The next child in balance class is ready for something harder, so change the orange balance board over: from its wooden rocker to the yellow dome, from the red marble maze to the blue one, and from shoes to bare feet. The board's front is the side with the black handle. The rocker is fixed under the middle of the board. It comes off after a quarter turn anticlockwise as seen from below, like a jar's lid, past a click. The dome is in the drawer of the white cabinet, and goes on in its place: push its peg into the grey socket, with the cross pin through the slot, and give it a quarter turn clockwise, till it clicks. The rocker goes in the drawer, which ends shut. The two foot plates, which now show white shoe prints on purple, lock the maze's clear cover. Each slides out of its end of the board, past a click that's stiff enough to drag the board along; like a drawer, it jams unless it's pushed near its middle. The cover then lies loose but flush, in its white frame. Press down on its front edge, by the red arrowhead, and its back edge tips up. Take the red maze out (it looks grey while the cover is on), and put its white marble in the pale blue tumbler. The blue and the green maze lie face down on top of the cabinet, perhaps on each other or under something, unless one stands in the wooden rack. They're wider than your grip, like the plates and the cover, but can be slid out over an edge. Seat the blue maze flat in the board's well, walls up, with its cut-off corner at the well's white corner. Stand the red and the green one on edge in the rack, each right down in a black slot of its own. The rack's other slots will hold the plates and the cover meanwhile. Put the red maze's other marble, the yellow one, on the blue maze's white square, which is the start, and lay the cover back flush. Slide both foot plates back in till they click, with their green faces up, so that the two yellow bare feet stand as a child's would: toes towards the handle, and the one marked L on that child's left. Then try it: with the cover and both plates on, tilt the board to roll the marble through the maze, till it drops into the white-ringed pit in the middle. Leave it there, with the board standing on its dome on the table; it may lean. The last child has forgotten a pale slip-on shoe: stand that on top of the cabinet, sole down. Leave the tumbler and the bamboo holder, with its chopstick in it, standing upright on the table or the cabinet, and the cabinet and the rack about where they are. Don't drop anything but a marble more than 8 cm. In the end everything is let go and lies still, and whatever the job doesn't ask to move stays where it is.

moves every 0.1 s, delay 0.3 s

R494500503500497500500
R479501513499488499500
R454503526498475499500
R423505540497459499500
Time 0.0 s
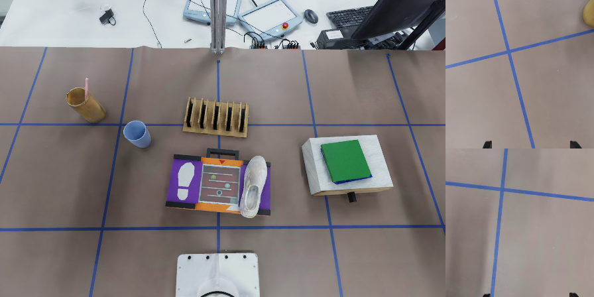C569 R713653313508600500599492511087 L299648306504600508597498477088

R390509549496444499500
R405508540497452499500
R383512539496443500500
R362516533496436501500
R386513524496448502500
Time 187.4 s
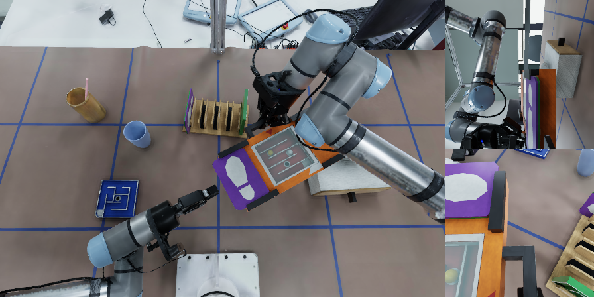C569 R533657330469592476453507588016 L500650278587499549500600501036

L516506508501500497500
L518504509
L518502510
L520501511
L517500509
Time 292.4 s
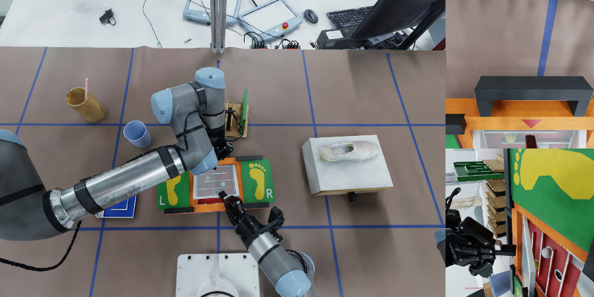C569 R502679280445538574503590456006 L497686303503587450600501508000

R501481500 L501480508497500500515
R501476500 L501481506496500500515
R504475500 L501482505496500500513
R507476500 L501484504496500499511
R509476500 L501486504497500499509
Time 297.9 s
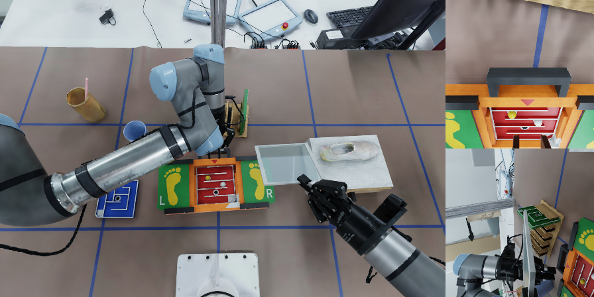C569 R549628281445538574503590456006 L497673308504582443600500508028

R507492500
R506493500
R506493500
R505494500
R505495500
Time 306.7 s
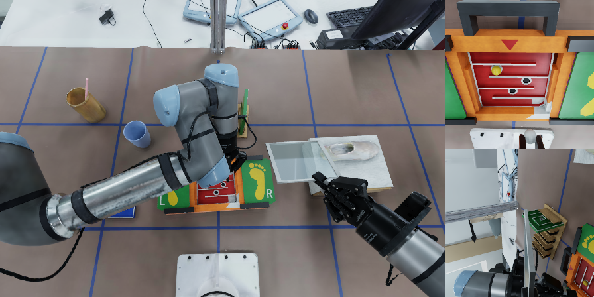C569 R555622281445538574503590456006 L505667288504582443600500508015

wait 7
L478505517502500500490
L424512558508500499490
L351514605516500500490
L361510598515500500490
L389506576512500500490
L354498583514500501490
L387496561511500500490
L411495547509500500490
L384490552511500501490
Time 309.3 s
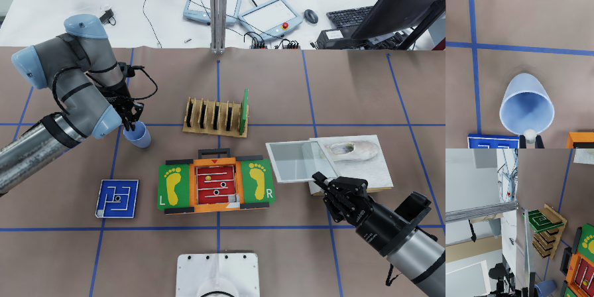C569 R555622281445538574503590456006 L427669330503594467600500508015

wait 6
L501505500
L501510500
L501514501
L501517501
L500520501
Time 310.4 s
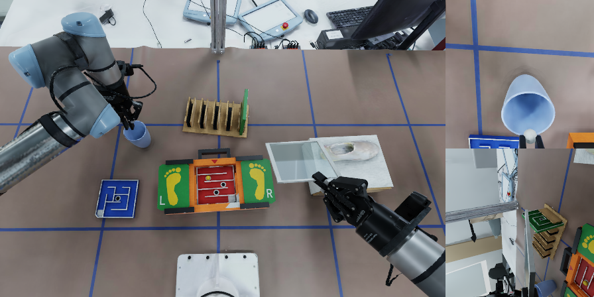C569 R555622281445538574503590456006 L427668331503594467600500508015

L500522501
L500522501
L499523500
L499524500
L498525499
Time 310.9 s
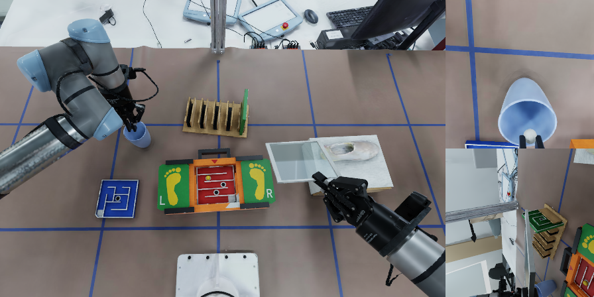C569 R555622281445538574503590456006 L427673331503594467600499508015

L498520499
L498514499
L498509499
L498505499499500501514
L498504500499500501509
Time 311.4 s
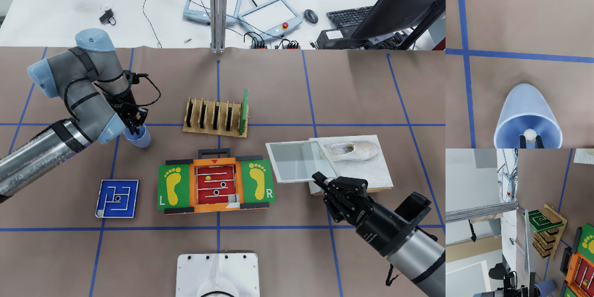C569 R555622281445538574503590456006 L427679331503594467600499508015

L498503500499500501509
L500501500499500500509
L500500500500500500508
hold
hold
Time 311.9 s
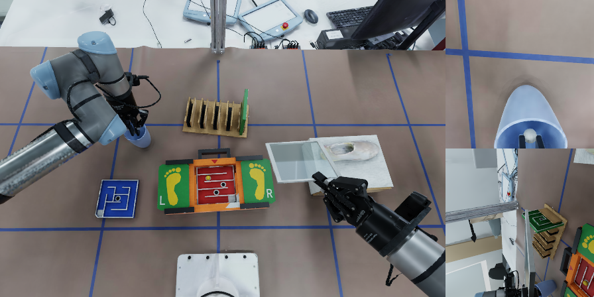C569 R555622281445538574503590456006 L427681331503594467600500509021

hold
hold
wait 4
L500487500
L500474500
L500454500500500500505
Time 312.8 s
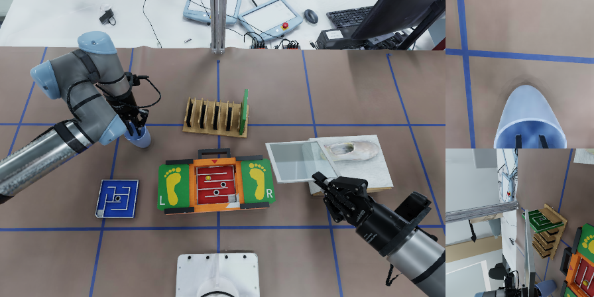C569 R555622281445538574503590456006 L427681331503594467600500509023

L499438501500500500505
L500447501500500500505
L500461501500500500505
L500476501
L500487501
L500494502
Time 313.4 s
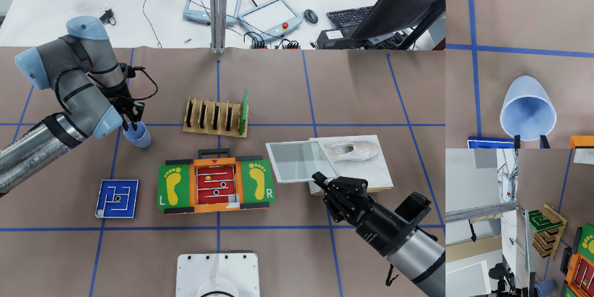C569 R555622281445538574503590456006 L427669331503594466600500508027

hold
L501502501
L501504501
L500505500
L500505500
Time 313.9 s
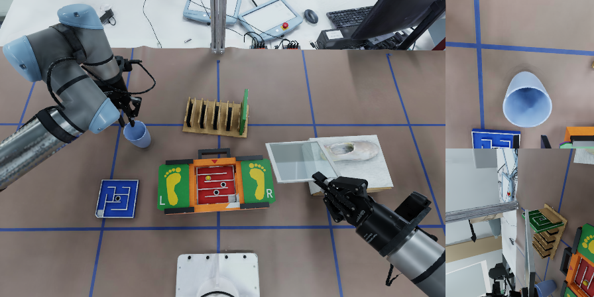C569 R555622281445538574503590456006 L427663331503594466600500508029

L500504499
L500503498
L500502498
hold
hold
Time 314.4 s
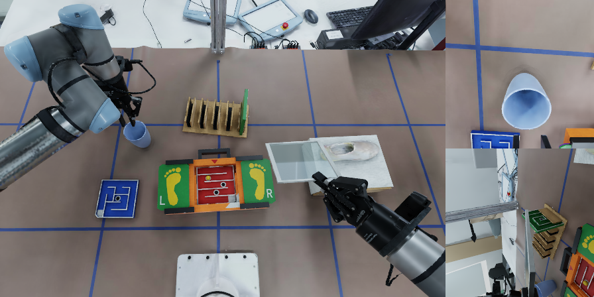C569 R555622281445538574503590456006 L427664331503594467600500509029

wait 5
L519505495498500499500
L567518479493500498500
L628533452485500498500
L620531454486500498500
L595524462489500499500
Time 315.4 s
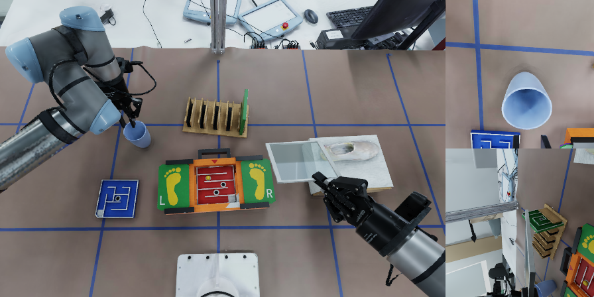C569 R555622281445538574503590456006 L427664331503594466600500508029

L620525441486500499500
L592518453489500499500
L619519431486500500500
L592513445489500500500
L586511445489500500500
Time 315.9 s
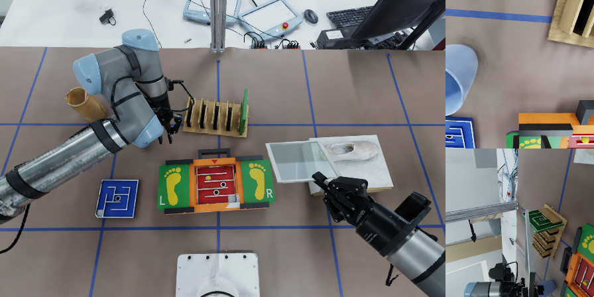C569 R555622281445538574503590456006 L460673319504589454600499509029

L559507461493500500500
L538504474495500500500
L522502485
L511501492
L506501496
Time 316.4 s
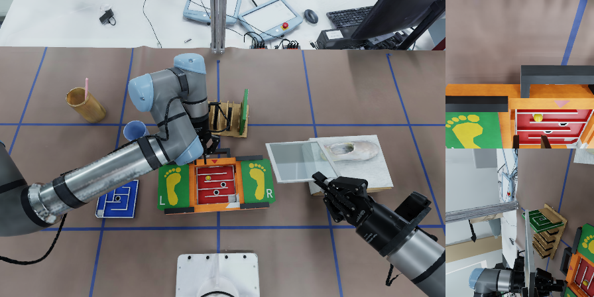C569 R555622281445538574503590456006 L485677304505583445600500509029

L503501498
L502501499
hold
hold
hold
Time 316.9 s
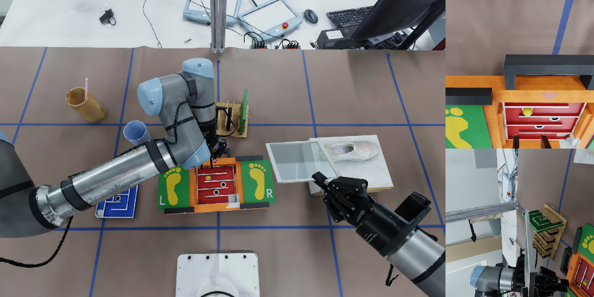C569 R555622281445538574503590456006 L491677300505582443600500509029

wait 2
L499505497
L500510494
L500514491
L499519489
L499521488
L500521487
L500522488
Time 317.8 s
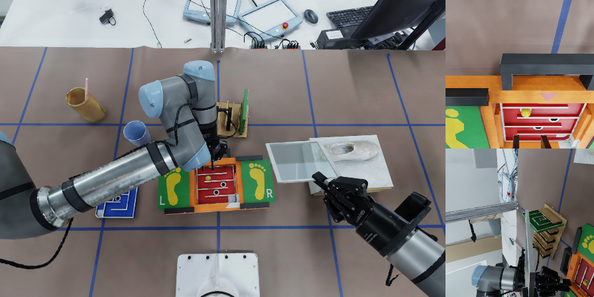C569 R555622281445538574503590456006 L492678299505582443600500508029

L500522488
L499520490
L499517492
L499515494
L499513496
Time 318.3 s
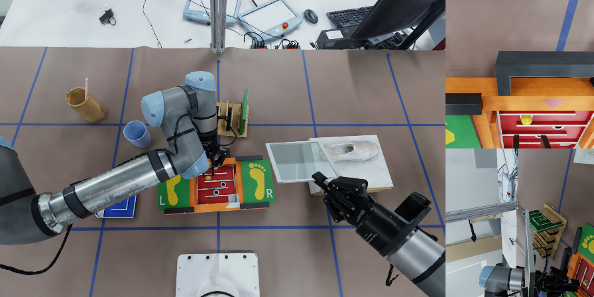C569 R555622281445538574503590456006 L492685296505582443600500508029

L499513496
L498512497
L498512497
L498512497
L498510498
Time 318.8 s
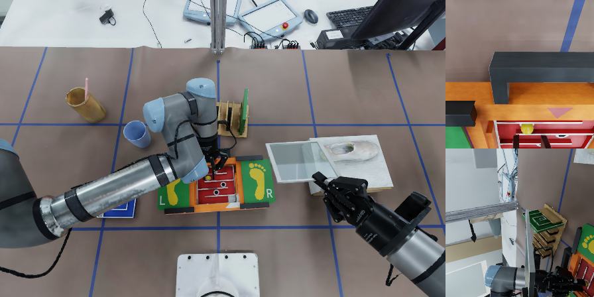C569 R555622281445538574503590456006 L492689294505582443600500508029

L498507498
L498505499500500500472
L498503499500500500472
L499502499500500500472
L499502500
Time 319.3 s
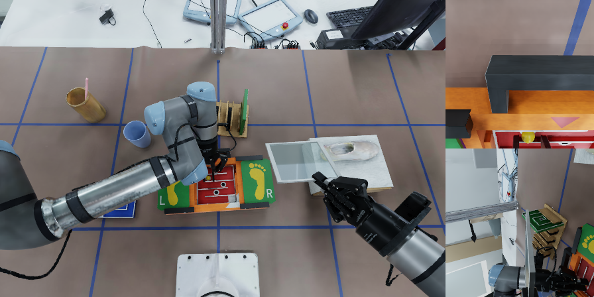C569 R555622281445538574503590456006 L492692293505582443600500508029

L499501500500500500482
L499501500500500500486
L499501500500500500486
L499501500500500500486
hold
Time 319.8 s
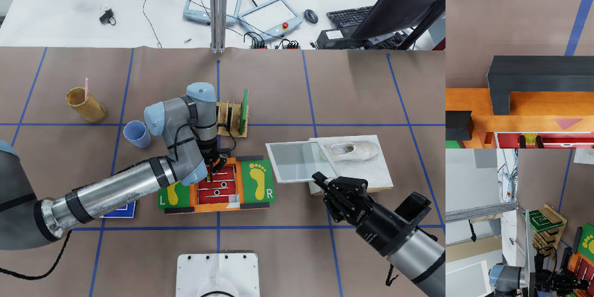C569 R555622281445538574503590456006 L492692293505582443600500508015

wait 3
L499496500
L499492500
L499483500
L500474500
L500458501
L500445502
L499435501
L499428501
L500442501
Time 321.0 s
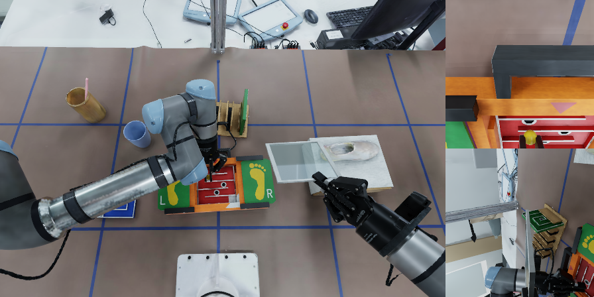C569 R555622281445538574503590456006 L492687293505582443600500508015

L501458501
L501475501
L501486502
L501493502
L501498502
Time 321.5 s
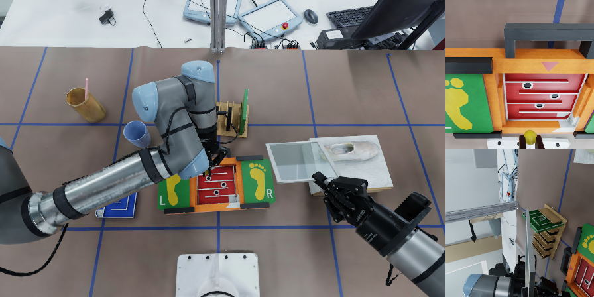C569 R555622281445538574503590456006 L491670293505582443600500508015

L501502501
L500504500
L500504500
L500504500
L499504499
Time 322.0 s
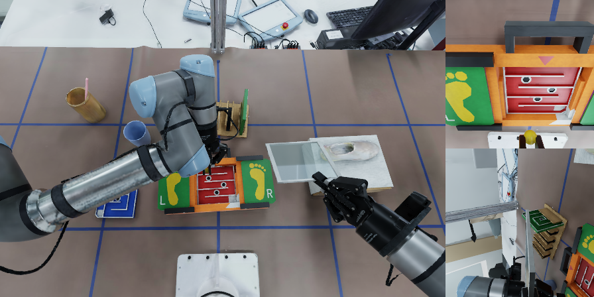C569 R555622281445538574503590456006 L492666293505582443600500508015

L499503499
L499502499
L499502498
hold
hold
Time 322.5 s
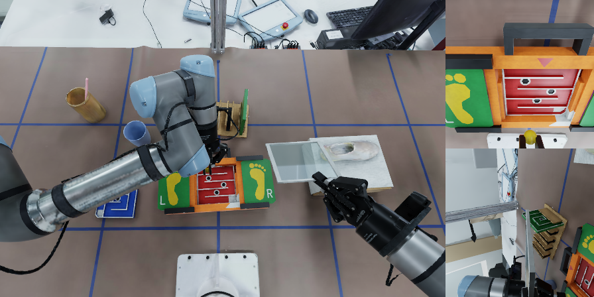C569 R555622281445538574503590456006 L492667293505582443600499509015

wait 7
L494502501
L475511500
L447523498
L414535495
L382543490
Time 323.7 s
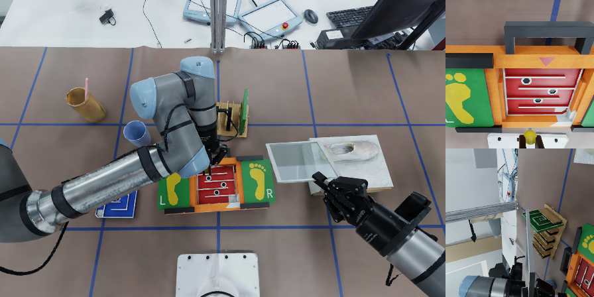C569 R555622281445538574503590456006 L491668293505582443600500508015

L400535490
L381534483
L367530475
L392522478
L378518470
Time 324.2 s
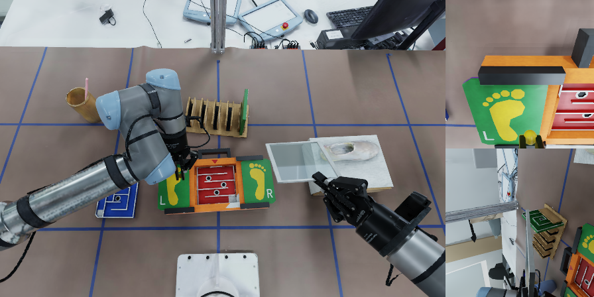C569 R555622281445538574503590456006 L467677290505582443600500508015

L373511462
L399506469
L396501463
L403495461
L411492462
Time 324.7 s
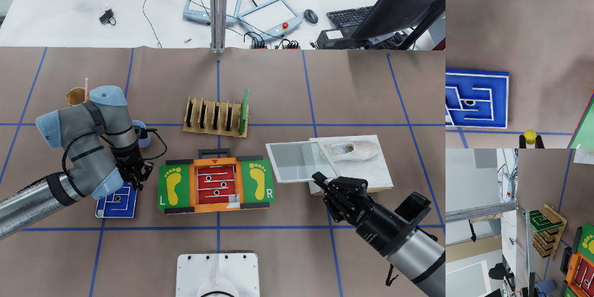C569 R555622281445538574503590456006 L431685282505582443600500508015

L428491468
L452493477
L472495486
L485497493
L493499497
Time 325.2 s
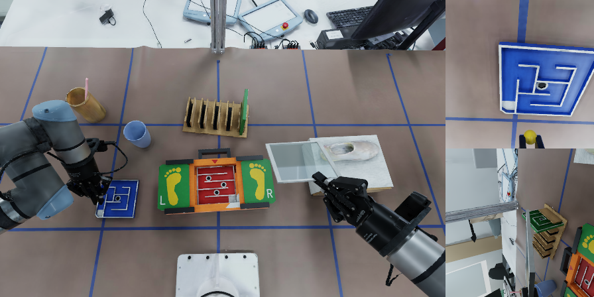C569 R555622281445538574503590456006 L405684271505582443600500508015

L497499499
hold
hold
hold
hold
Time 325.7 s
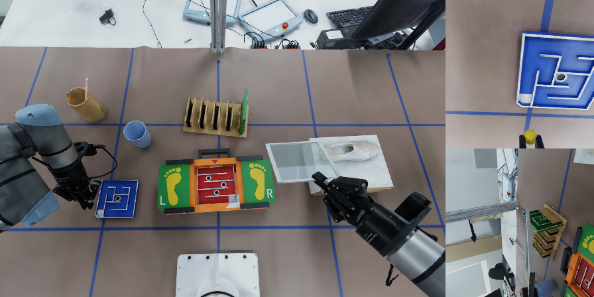C569 R555622281445538574503590456006 L398683268505582443600500508015

hold
L501506499
L501512497
L500518495
L499518494
L499520492
L498521492
L499522491
L499520492
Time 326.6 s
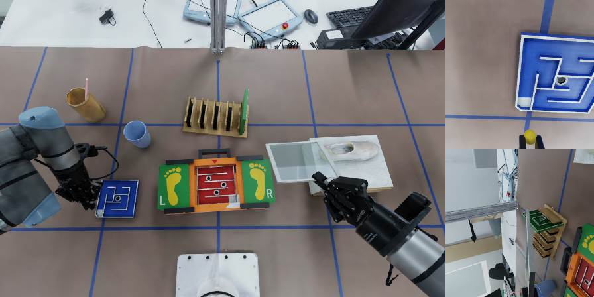C569 R555622281445538574503590456006 L399686267505582443600499508015

L499520492
L498521492
L498522491
L498520492
L498519493
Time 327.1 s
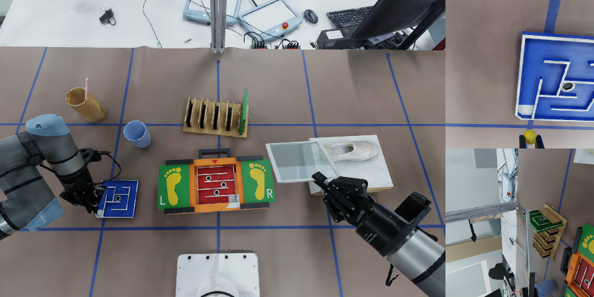C569 R555622281445538574503590456006 L399691265505582443600499508015

L499518494
L499517496
L499516497
L499512498
L499508498
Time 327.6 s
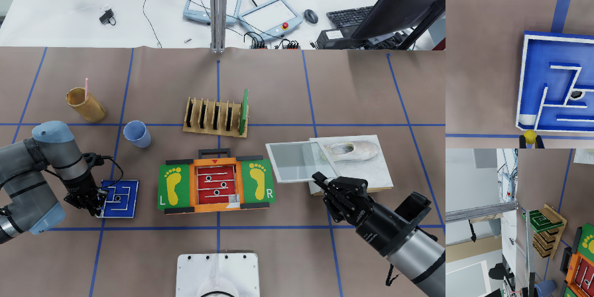C569 R555622281445538574503590456006 L398697264505582443600499508015

L499505499500500500514
L499503499500500500510
L499502499500500500510
L499502499500500501510
L499501498500500501508
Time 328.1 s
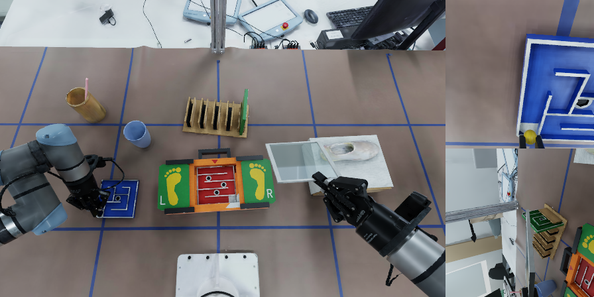C569 R555622281445538574503590456006 L398700263505582443600499509015

L499501499
hold
hold
hold
hold
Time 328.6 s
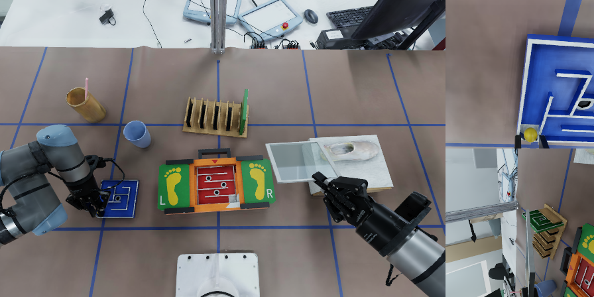C569 R555622281445538574503590456006 L398700263505582443600500508025

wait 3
L501492500
L501484500
L502470504507501500500
L503458508515501500500
L505449511522502501500
L506444513526502501500
L507440515529503501500
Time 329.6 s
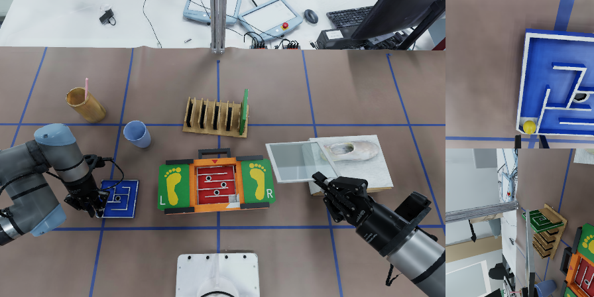C569 R555622281445538574503590456006 L398698263505582444600500508025

L508439515530503501500
L509438515530503501500
L509437515530503501500
L509437515530503501500
L509437515530503501500
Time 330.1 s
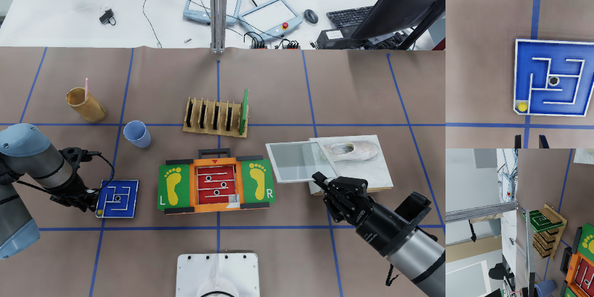C569 R555622281445538574503590456006 L400681267502595468600500505025

L507452511523481502500
L505466508516458502500
L503480505509437500500
L501490503505424499500
L501496501502438498500
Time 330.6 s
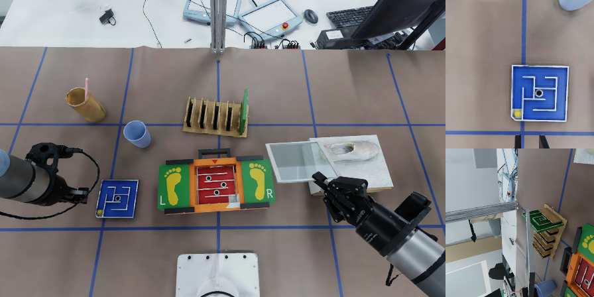C569 R555622281445538574503590456006 L402663271500600497600500507025

L500498500501456498500
L500500500500475499500
L500500500500487499500
L500500500500494500500
hold
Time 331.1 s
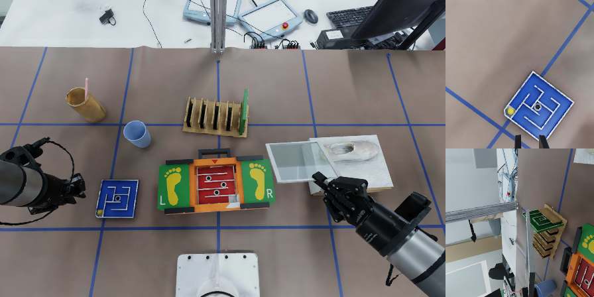C569 R555622281445538574503590456006 L403659272500600503579498561025

hold
hold
hold
hold
hold
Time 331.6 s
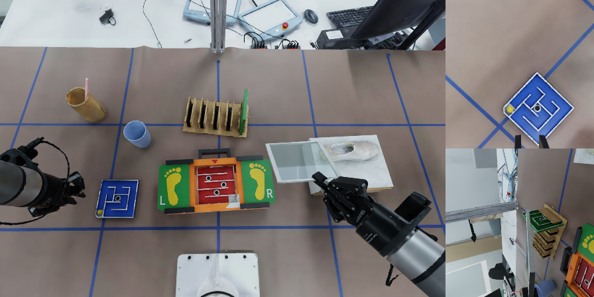C569 R555622281445538574503590456006 L403659272500600503571498570025

L504502501500500499500
L512506505501498497500
L526513511502494493500
L542521517502489489500
L559528523502485484500
L576533527502480480500
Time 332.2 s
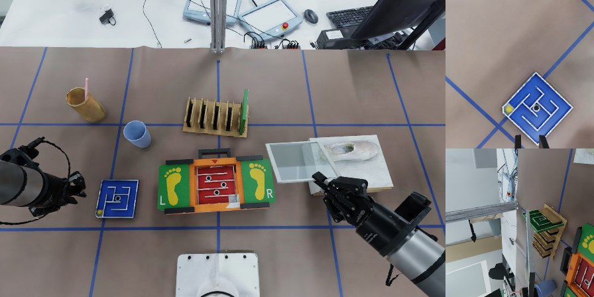C569 R555622281445538574503590456006 L404660272501600504571497570025

L591535529500477476500
L604535530498474472500
L614533529495472469500
L621528526492471467500
L624523522489471466500
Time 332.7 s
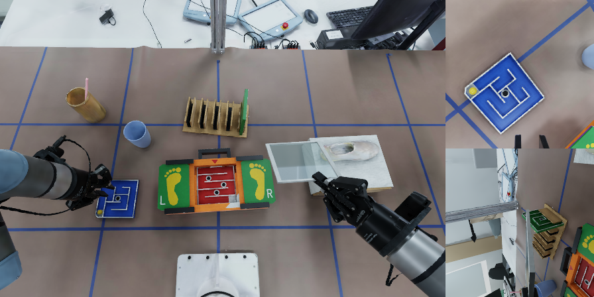C569 R555622281445538574503590456006 L423668279517598508558484580025

L624516517486472465500
L621510513484474466500
L615504508482476467500
L605499504481479469500
L593495501481482472500
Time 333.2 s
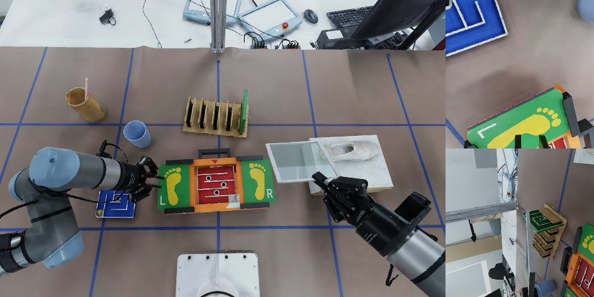C569 R555622281445538574503590456006 L458676288546588510524476594025

L579493498482485476500
L563493497484488480500
L546494497488492486500
L529496498492495491500
L516498499495497495500
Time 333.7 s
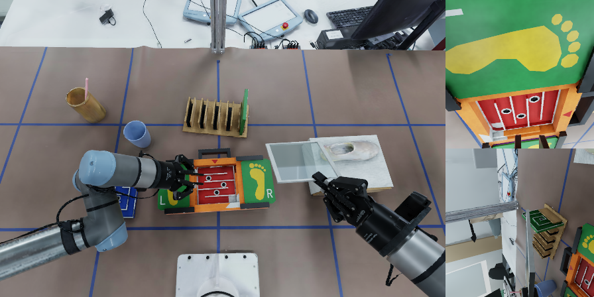C569 R555622281445538574503590456006 L489675290570571508498490600025

L508500499497498497500
L503501499
hold
hold
hold
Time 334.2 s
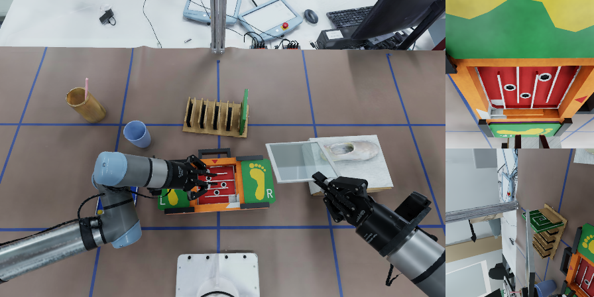C569 R555622281445538574503590456006 L498674289576565507492499600025

hold
hold
L498506500500500501508
L497512500500501501509
L496517500500501500509
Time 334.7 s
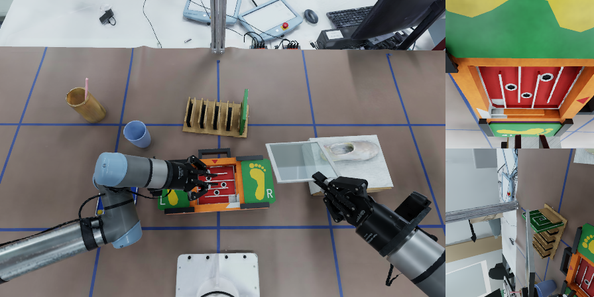C569 R555622281445538574503590456006 L498674289577564507491500600025

L496516500500501500509
L496517500500500500508
L496519500500500500505
L496521500
L496517500
